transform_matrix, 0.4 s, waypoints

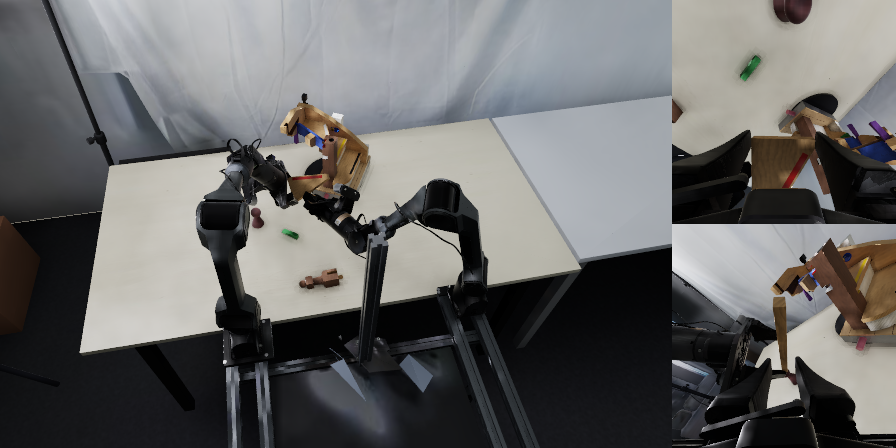R 306 70 184, 88 46 -13, 25 -68 -69, 29. L 364 127 166, 27 -47 -84, 96 11 24, 78. Camera -560 166 1146, 62 -12 -78, -18 -98 0
right matrix: 0.406 0.250 0.879 0.306 -0.576 -0.677 0.459 0.070 0.710 -0.692 -0.131 0.184; gripper: 0.029
left matrix: 0.019 0.963 0.268 0.364 0.875 0.113 -0.470 0.127 -0.483 0.244 -0.841 0.166; gripper: 0.078

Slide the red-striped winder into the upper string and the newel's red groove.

right matrix: 0.404 0.250 0.880 0.320 -0.576 -0.678 0.457 0.079 0.711 -0.692 -0.130 0.183; gripper: 0.028
left matrix: 0.024 0.962 0.273 0.365 0.874 0.113 -0.473 0.126 -0.485 0.250 -0.838 0.168; gripper: 0.066
